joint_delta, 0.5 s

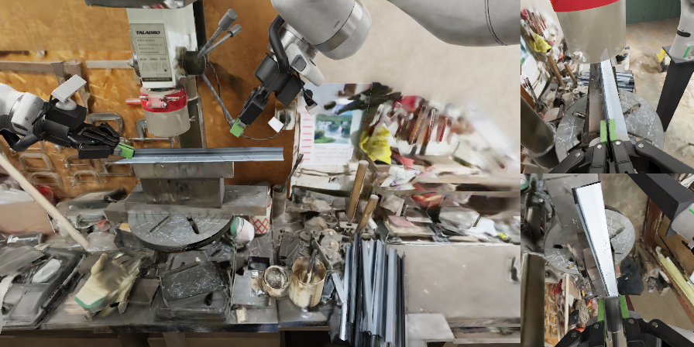R joints 1 6 26 -100 35 111 110, 502 46 598, -15 58 -80, -98 0 18, 18. L joints -78 -63 82 -128 -3 118 90, 493 296 542, 2 -90 -43, -100 -1 -1, 4. Camera -98 0 893, 82 -1 -57, 0 -100 1

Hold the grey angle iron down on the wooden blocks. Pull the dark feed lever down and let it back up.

R521458504410480765365482 L503501508493506501506496
